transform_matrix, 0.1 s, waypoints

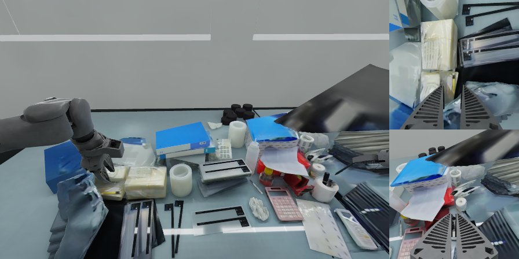R 369 -630 273, 71 -1 -71, -11 -99 -9, 7. L 349 377 216, 26 8 -96, -96 -6 -27, 40. Base. Camera -115 26 699, 87 0 -50, 0 -100 0
right matrix: 0.698 -0.110 0.708 0.369 -0.141 -0.990 -0.015 -0.630 0.702 -0.090 -0.706 0.273; gripper: 0.007
left matrix: 0.076 -0.962 0.261 0.349 -0.995 -0.058 0.076 0.377 -0.058 -0.266 -0.962 0.216; gripper: 0.040
base: 0.000 0.000 0.000

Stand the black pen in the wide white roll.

right matrix: 0.701 -0.110 0.704 0.369 -0.139 -0.990 -0.016 -0.610 0.699 -0.087 -0.710 0.272; gripper: 0.000
left matrix: 0.080 -0.962 0.262 0.350 -0.995 -0.062 0.075 0.376 -0.056 -0.267 -0.962 0.215
base: -0.001 0.000 0.000
